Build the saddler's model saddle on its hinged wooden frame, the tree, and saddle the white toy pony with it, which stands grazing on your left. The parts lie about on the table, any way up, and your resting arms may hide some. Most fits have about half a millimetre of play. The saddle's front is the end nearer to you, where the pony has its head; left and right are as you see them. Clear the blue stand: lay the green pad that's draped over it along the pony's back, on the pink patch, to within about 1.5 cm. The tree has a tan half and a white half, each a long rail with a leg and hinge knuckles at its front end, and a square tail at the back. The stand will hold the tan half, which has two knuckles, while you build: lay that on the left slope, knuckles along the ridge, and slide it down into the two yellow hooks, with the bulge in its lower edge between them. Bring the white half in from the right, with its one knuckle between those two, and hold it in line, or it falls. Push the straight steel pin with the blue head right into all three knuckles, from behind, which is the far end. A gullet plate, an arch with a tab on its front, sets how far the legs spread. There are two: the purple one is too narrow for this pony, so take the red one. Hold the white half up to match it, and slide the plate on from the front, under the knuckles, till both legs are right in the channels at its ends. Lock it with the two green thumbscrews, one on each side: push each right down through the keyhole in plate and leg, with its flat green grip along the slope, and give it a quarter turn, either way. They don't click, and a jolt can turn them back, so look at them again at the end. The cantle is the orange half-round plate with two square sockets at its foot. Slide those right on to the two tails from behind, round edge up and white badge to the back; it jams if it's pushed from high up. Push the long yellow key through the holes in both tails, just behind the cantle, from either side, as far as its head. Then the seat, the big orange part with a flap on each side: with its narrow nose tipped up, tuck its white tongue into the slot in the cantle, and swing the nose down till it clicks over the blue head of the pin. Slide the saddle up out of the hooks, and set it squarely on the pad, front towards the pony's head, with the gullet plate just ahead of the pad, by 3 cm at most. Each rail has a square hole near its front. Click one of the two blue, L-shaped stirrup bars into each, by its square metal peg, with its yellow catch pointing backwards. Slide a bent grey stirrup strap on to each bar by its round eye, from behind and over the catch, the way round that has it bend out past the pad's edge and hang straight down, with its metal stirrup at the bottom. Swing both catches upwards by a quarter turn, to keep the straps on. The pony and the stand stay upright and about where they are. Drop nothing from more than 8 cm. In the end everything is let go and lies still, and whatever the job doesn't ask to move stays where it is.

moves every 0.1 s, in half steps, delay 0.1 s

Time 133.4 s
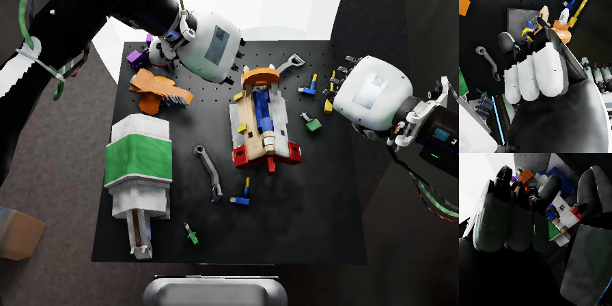C567 R547645330473596509572526436022 L477636350458590492591541492064

R509528521528472462505
R502532531526470461505
R486540544528468462505
R473544550528468465500
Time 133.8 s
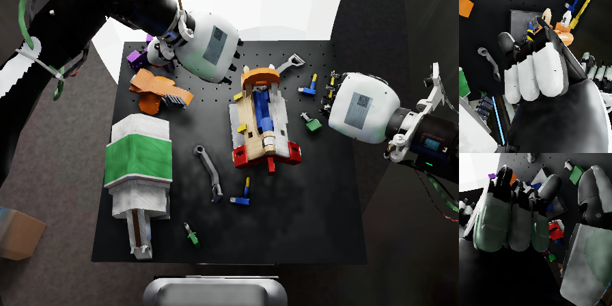C567 R550649335497596527589515457022 L476636350458590492591542492064

R461550546522472471500
R454554544519472474500
R465560530509482486500
R478564518502492496500
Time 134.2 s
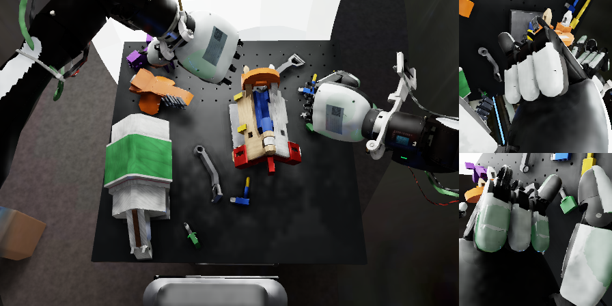C567 R546656345510589544597501475023 L476636350457590492590542492064

R487556507
R491546503
R493528501
R497514500
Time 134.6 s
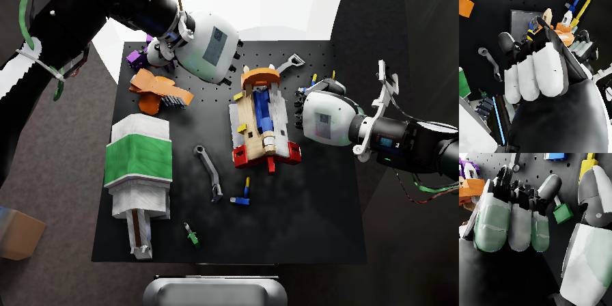C567 R544664347510589545598500478023 L476636350457590492590542492064

R499506499
R499504499
R500504500
hold
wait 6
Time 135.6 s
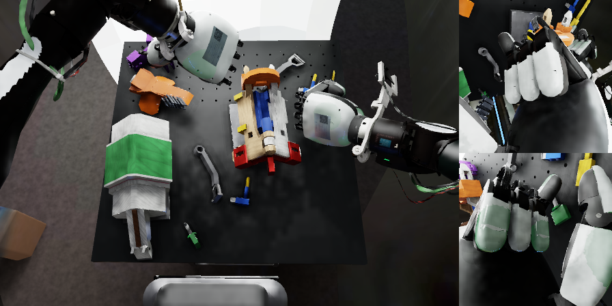C567 R544665347510589544597500478023 L476636350457590492590542492064

hold
R503514503503500500500
R506528506506500500500
R503538503
R499538501
R493526501497500500496
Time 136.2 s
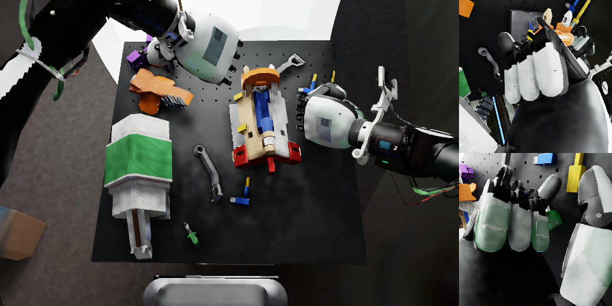C567 R545669348510588547597501477023 L476636350457590492590542492064

R496518501
R496510501500498500494
R499508501500500500495
R499504499500500500481
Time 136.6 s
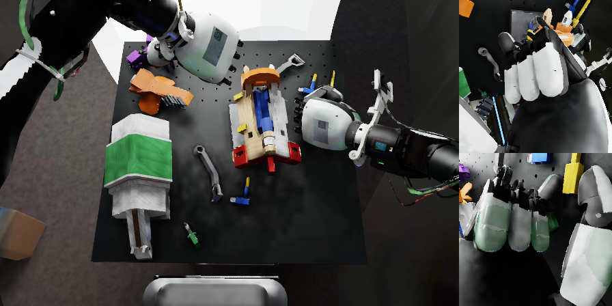C567 R545672349510588547597501478022 L476636350457590492590542492064

R499504499500500500482
R499502499500500500492
R499502499499500501493
R499502499500500500493
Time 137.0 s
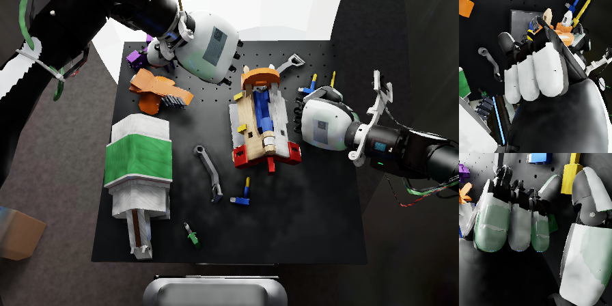C567 R545672349510588547597501477013 L476636350457590492590542492064

R500496500
R499490499
R500478500
R503470500
R503458503
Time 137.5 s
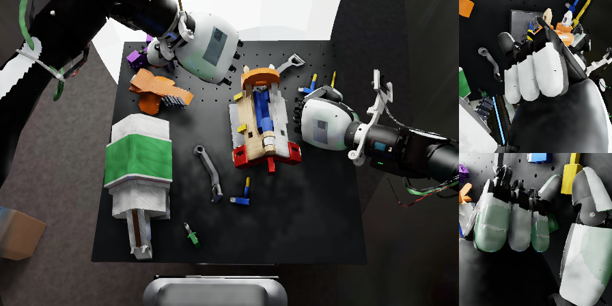C567 R545671348510588546597500477013 L476636350457590492590542492064

R504452504
R506464506
R506480506
R503492503
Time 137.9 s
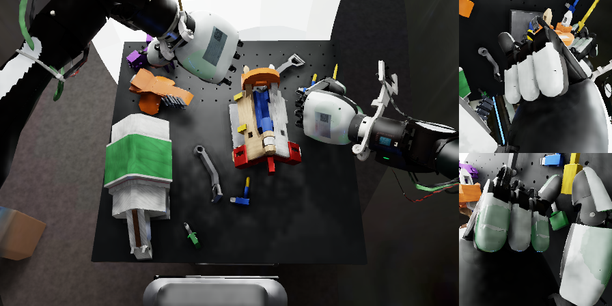C567 R545665349510588546597501477013 L476636350457590492590542492064

R500496500
R499496501
R499496501
R499496501
R500496500
R500496500
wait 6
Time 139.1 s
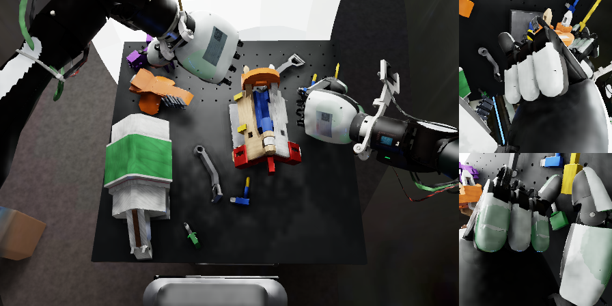C567 R545665349510588546597501477013 L476636350457590492590542492064

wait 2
R500484503503498497493
R503470506506496494493
R504462518517488486493
R506464530527482479493
R508466534533476471493
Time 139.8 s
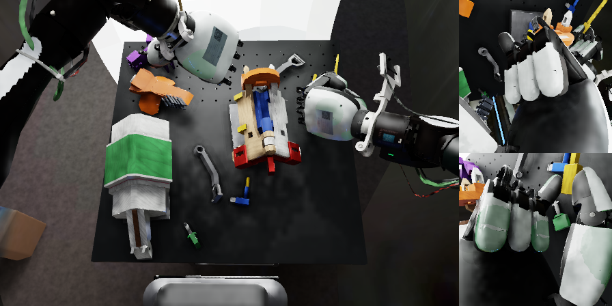C567 R544660350513583554599496483012 L476636350457590492590542492064

R508466537536474468493
R506466535537474467493
R502468531535474467493
R494470525535472467493
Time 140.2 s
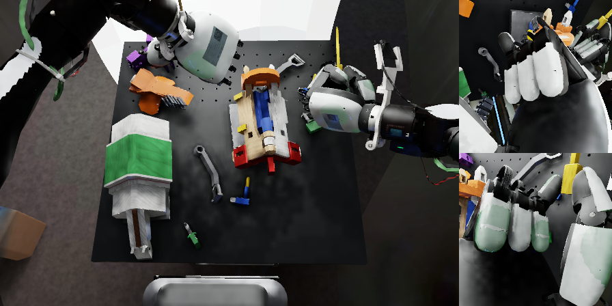C567 R547653357518563576597475498012 L476636350457590492590542492064

R494470525535470467493
R494474520533470465493
R494476517533470465493
R493480513532470464493
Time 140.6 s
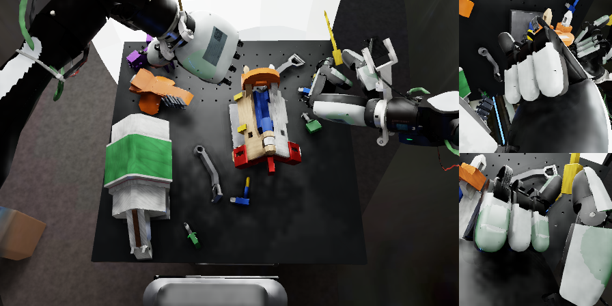C567 R545647361512538592587451509012 L476636350457590492590542492064

R493482513532470464493
R491486508530468465493
R493490504528470465493
R496496501528470462493
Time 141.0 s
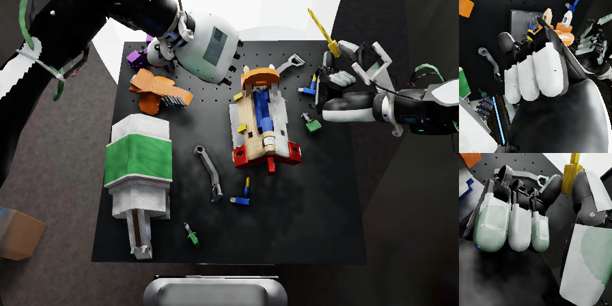C567 R544643362497515599568428513012 L476636350457590492590542492064

R496498498526468461493
R500504497523468461493
R500506497525466462493
R506512494523466461493
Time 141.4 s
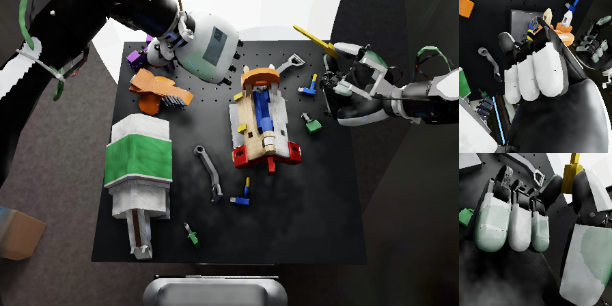C567 R543643361475500597542410511012 L476636350457590492590542492064

R509518492521468461493
R510522490518468461493
R513522490516470462493
R503520494510478473493
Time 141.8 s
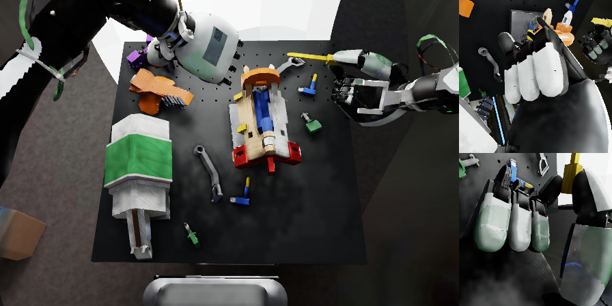C567 R544647358451497587513401503012 L476636350457590492590542492064

R490516496506486483493
R480516497502494493493
R477514497
R480512497
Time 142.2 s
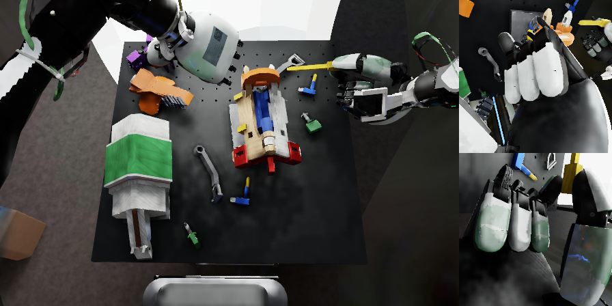C567 R544650358444499583502400500012 L476636350457590492590542492064

R482510495
R489508497
R494506497
R499506499
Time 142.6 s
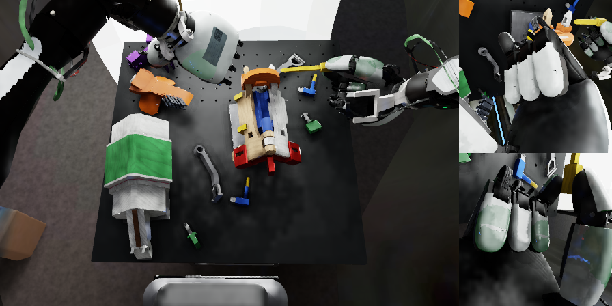C567 R542650358444498583502400499012 L476636350457590492590542492064

R499506499
R500504500
hold
hold
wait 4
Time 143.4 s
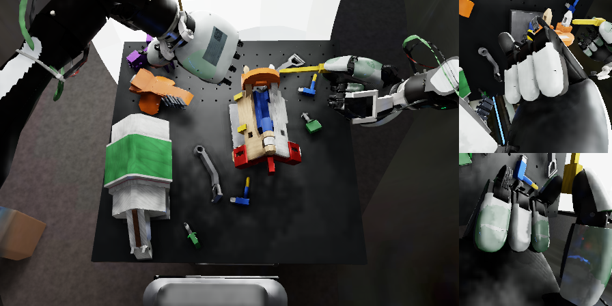C567 R541651358444499583502400500012 L476636350457590492590542492065

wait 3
R493498498494502500493
R486498500490504498493
R484494498
R483490500
R487494501
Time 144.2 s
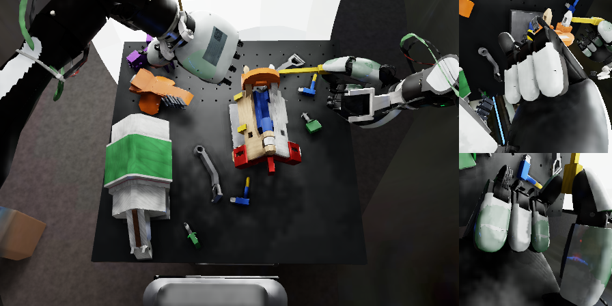C567 R540652358446503584501400504012 L476636350457590492590542492065

R490496501
R490496501
R489496500
R490498498
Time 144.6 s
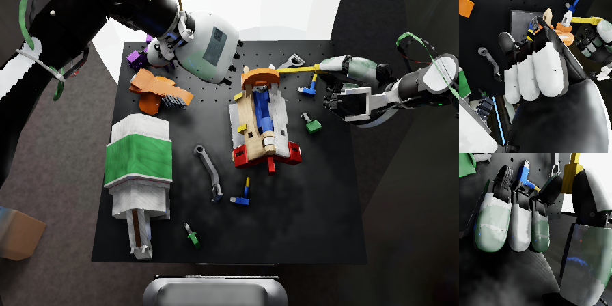C567 R539651358446503584501400504012 L476636350457590492590542492065

R490498498
R489496500
R484496501
R486496500
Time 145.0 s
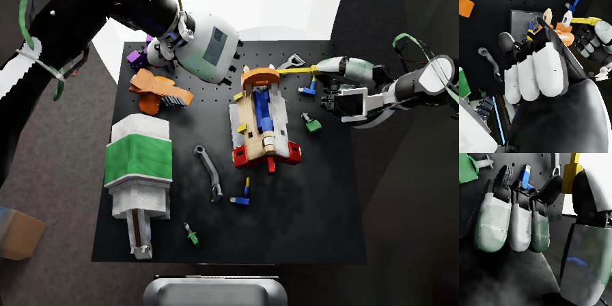C567 R538651357446504584501400505012 L476636350457590492590542492065

R490496498
R494496500
R494498500
hold
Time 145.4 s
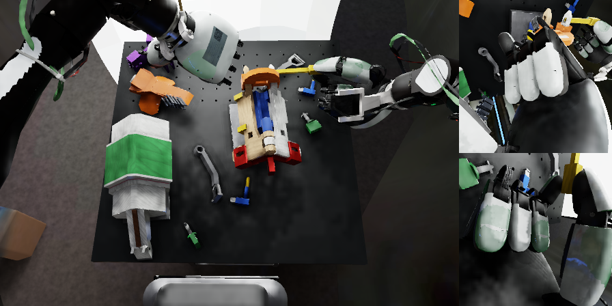C567 R536651357446503584501400505012 L476636350457590492590542492065

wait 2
R493500498499500501493
R486500497497498500493
R480498497496498498493
R479496498
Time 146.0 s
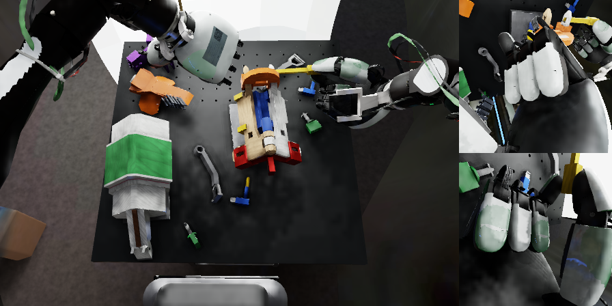C567 R535651357446504584501400506012 L476636350457590492590542492065

R473496498
R468496498
R469496497
R469498497
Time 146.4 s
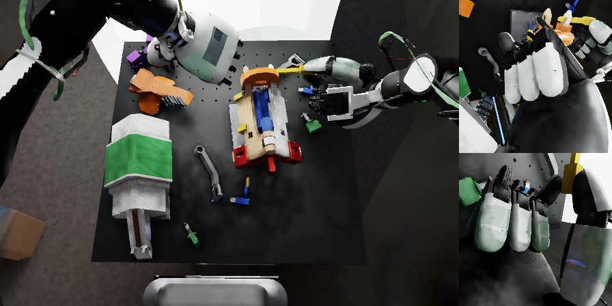C567 R531651357446506584500400507012 L476636350457590492590542492065

R476498498
R482498498
R490498498
R493496498
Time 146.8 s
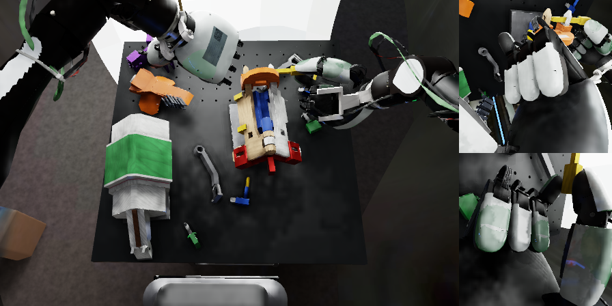C567 R527651357445506583501400507012 L476636350457590492590542492065

R493500498
R489504497
R492504497
R490500498
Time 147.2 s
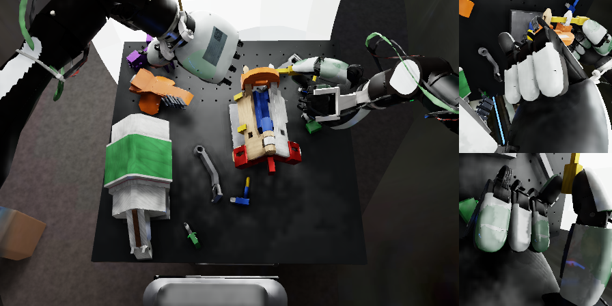C567 R526651356445505583501400507012 L476636350457590492590542492065

R490496501
R489496500
R487498498
R490498498
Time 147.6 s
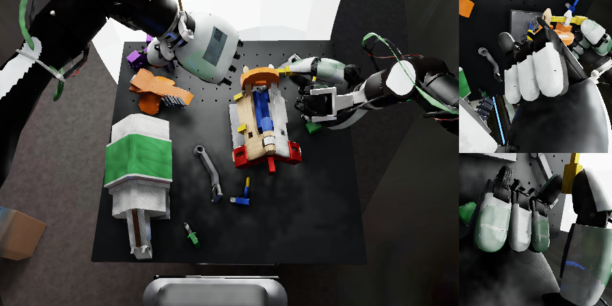C567 R525651356445505584500400507012 L476636350457590492590542492065

R493498498
R493500498
R493500498
R494500500
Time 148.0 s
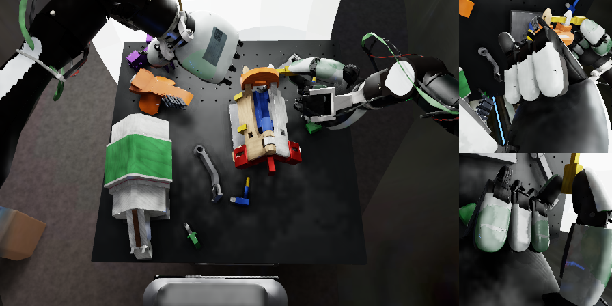C567 R525651356445506584500400507012 L476636350457590492590542492065

R494500500
R493500498
R496500498
R494500497
R494500500
R496500498
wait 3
R496500498
R493500498
R490500498501498499493
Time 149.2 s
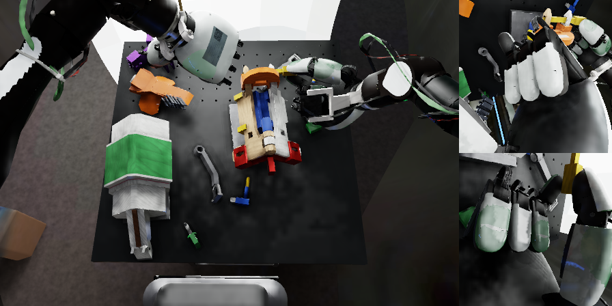C567 R524651356445505584501400507012 L476636350457590492590542492065

R489500500
R484500498
R480500497
R480500497
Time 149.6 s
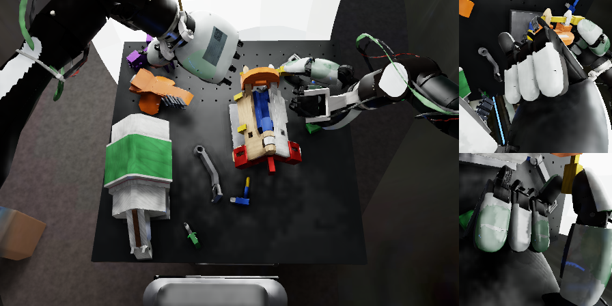C567 R522651356445505583500400506012 L476636350457590492590542492065

R480500497
R486500497
R490500498
R496500498
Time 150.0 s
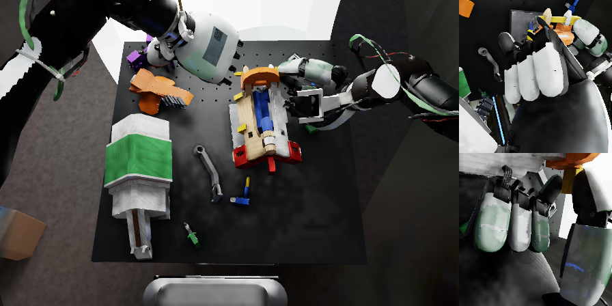C567 R520651356445505583500400506012 L476636350457590492590542492065

hold
R503500500
R508502500
R510502502
R507502502
R504502502
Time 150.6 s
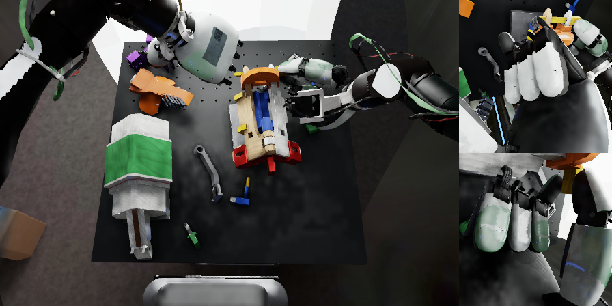C567 R520650356444504583500400505012 L476636350457590492590542492065

hold
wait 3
R501502499500502500518
R501502499500502500518
R503500500501500499513
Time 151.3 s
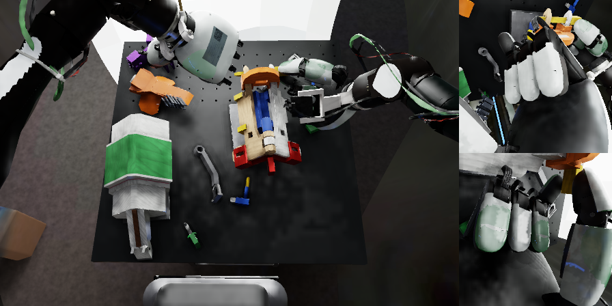C567 R520651356444505583500400506014 L476636350457590492590542492065

R501500501501500499508
R501498501500500500506
R500498500500500500505
R501498501500500500505
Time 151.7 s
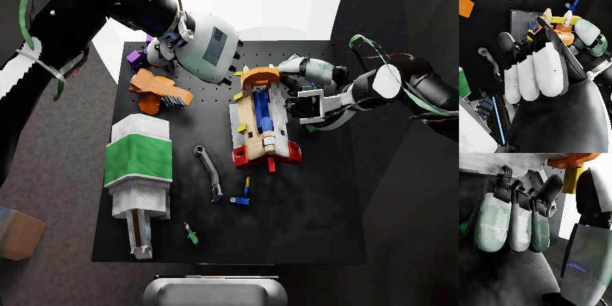C567 R520651356444505583500400506018 L476636350457590492590542492065

hold
R503500494
R506500486
R512500480
R516500482
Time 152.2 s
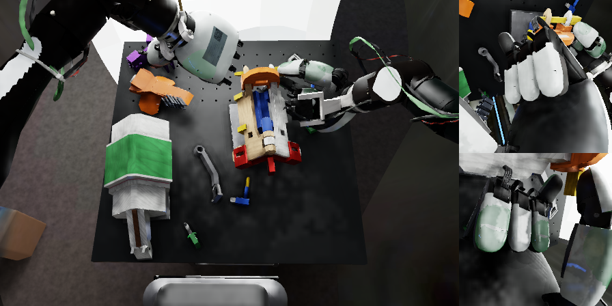C567 R520651354444505582500400506019 L476636350457590492590542492065

R519498485
R517498489
R514498489
R514498489
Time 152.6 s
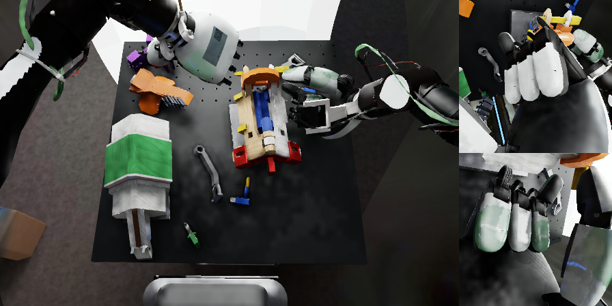C567 R522651351444505582500400506019 L476636350457590492590542492065

R514498489
R511498495
R509500497
R504500502
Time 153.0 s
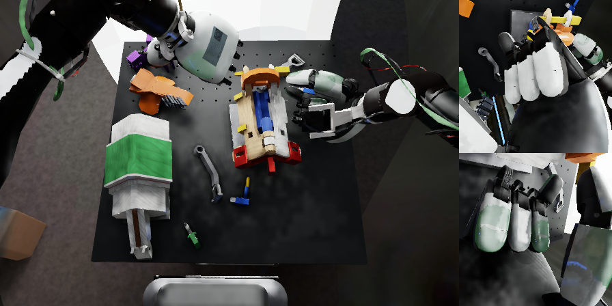C567 R523651349444505582500400506019 L476636350457590492590542492065

hold
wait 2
R506494494500500500506
R510488487500500500506
R520488478496502501508
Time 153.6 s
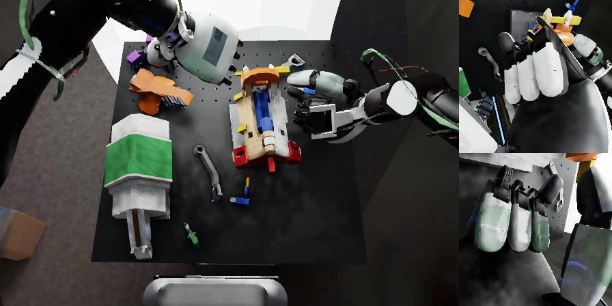C567 R524650348444505582500400506020 L476636350457590492590542492065

R527490471493506504507
R548492451480514508508
R564494433469522513507
R575496417459528518508
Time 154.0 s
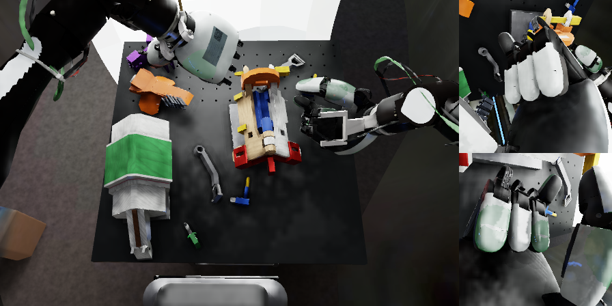C567 R528649341448510585506401516023 L476636350457590492590542492065

R578496411454530519507
R567500419453530520509
R557504432451532522508
R545510449453532523508
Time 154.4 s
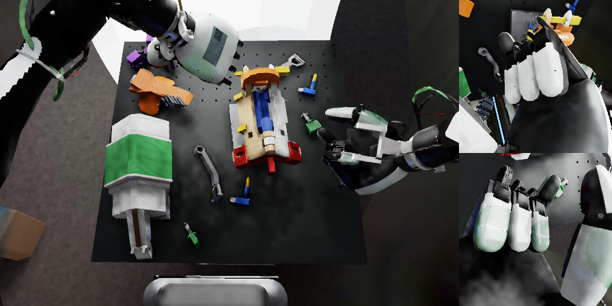C567 R538649326461531587526413543027 L476636350457590492590542492065

R536514460453530523507
R526516469454530525508
R516514476454528527508
R514514492456530529508
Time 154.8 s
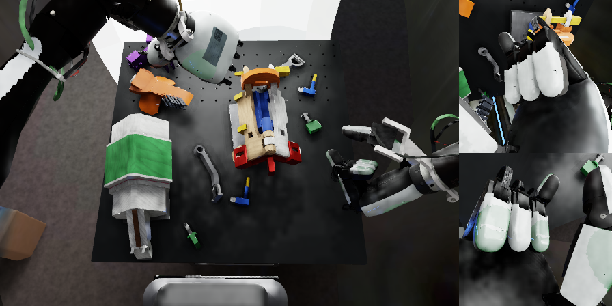C567 R542650317470552580551438560031 L476636350457590492590542492065

R513512502457530530507
R502516520458530532506
R496520537460530533505
R479528559464528535505
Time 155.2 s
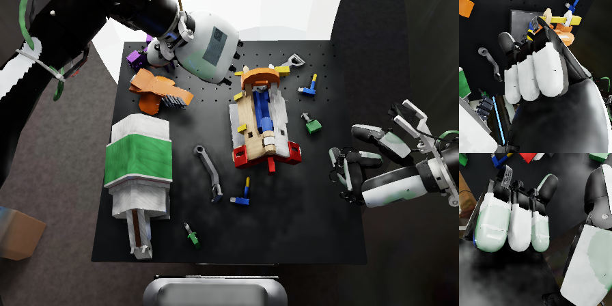C567 R545651320473568569575470559034 L476636350457590492590542492065

R463536571465524536505
R456544559477514528505
R454550541485506520500
R464552520491500508500
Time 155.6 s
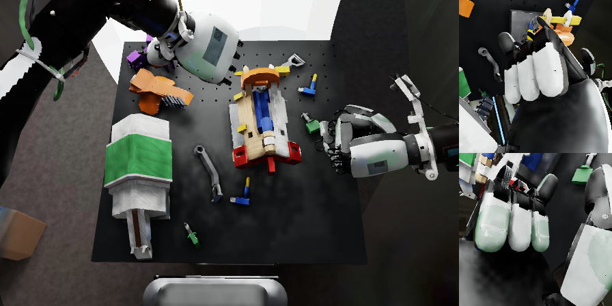C567 R542656333470574560588497548034 L476636350457590492590542492065

R471548511496496504500
R480538505
R486530505
R491518503
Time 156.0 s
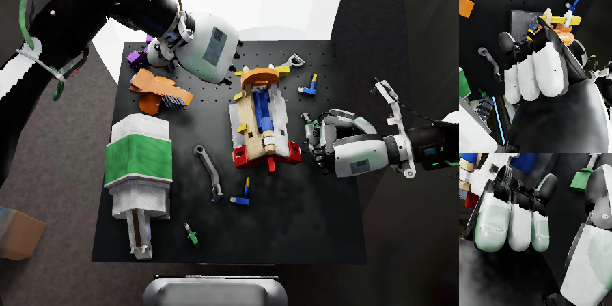C567 R538663335467575558587501550035 L476636350457590492590542492065

R494508500
R496502498
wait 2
R497512506500512500500
R494524508499522501500
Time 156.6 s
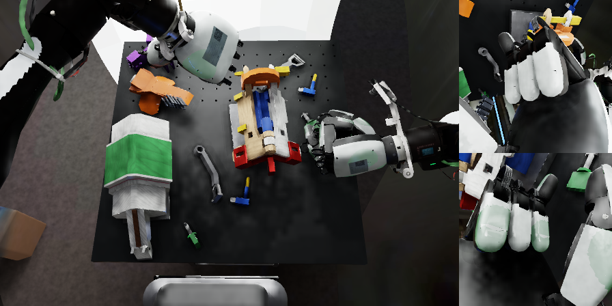C567 R538665336468574559588500548035 L476636350457590492590542492065

R493532504497514500500
R492534500
R491524503499498499496
R494518506
